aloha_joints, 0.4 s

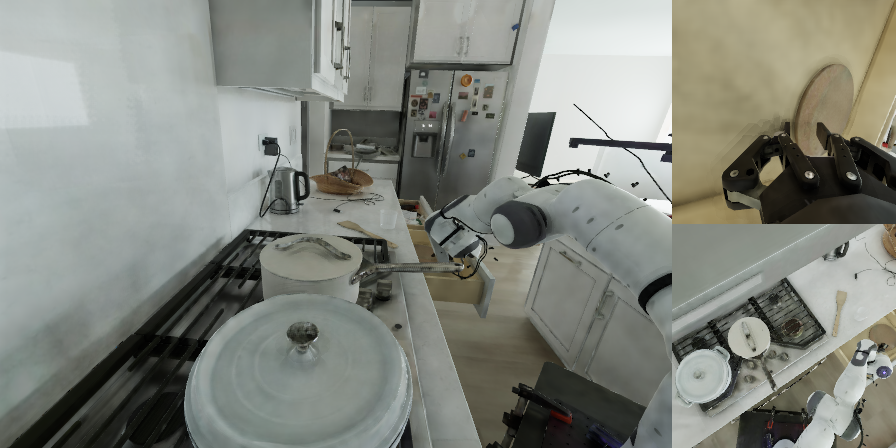R joints -26 66 -18 -71 71 167 26, 646 -567 -158, 54 -33 -78, 67 -40 63, 41. Camera 196 586 426, 63 -69 -35, -73 -68 3
[-0.454, 1.147, -0.310, -1.237, 1.232, 2.923, 0.461, 0.47]

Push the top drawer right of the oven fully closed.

[-0.458, 1.123, -0.303, -1.262, 1.237, 2.913, 0.446, 0.47]
